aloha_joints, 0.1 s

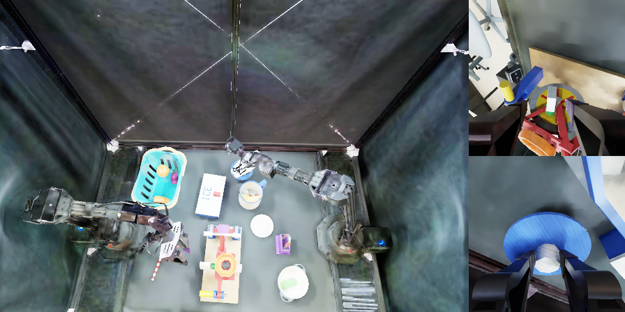R joints -33 25 -1 -7 48 20, 298 -44 61, 24 20 -95, -65 76 -1, 26. L joints 1 -23 44 -40 47 -162, -102 158 164, -47 -43 -77, 87 -6 -50, 42. Camera -229 5 1247, 44 -1 -90, 2 -100 2
[0.011, -0.394, 0.775, -0.695, 0.817, -2.829, 0.69, -0.583, 0.431, -0.021, -0.114, 0.845, 0.357, 0.43]

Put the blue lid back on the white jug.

[0.009, -0.380, 0.771, -0.695, 0.819, -2.836, 0.71, -0.581, 0.350, -0.120, -0.095, 1.027, 0.315, 0.00]
